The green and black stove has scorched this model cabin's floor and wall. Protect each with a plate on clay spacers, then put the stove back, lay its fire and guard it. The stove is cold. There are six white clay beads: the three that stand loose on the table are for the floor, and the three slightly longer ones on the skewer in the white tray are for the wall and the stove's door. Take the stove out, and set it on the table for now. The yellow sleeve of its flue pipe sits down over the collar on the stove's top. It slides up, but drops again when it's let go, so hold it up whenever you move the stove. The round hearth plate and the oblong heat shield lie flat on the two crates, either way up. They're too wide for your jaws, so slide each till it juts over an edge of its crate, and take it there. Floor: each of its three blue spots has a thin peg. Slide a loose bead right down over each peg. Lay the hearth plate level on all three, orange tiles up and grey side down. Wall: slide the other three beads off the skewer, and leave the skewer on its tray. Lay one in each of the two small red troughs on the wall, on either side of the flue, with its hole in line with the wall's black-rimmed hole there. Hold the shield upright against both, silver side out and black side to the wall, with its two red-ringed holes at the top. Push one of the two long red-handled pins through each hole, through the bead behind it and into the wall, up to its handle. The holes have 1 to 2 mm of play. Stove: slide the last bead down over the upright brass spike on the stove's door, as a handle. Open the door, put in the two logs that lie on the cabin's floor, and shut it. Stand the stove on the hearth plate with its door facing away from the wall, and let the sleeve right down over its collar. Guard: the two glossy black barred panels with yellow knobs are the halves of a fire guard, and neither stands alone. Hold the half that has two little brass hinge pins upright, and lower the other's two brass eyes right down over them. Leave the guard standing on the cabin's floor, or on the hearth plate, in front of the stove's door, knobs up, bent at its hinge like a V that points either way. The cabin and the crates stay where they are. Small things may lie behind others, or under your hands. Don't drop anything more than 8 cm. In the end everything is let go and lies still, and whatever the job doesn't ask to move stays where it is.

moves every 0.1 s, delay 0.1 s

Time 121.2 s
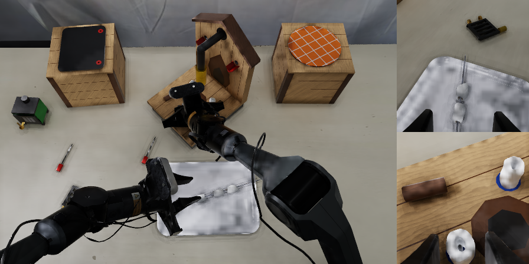C563 R492699369473567570594501535031 L498678304579554531537500407038

R514474477495511505500
R518483477491516507500
R521492479489519507500
R523499480487520507500
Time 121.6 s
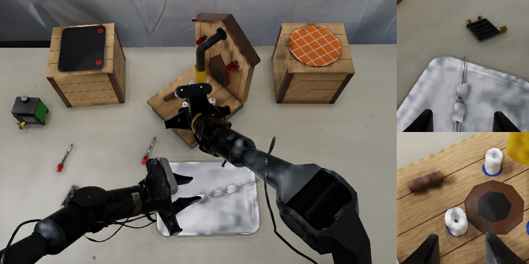C563 R497692362479570568597508522031 L498678304579554531537500407038

R523502479487520508500
R523503478486520508500
R523503478486521508500
R524504479486521508500
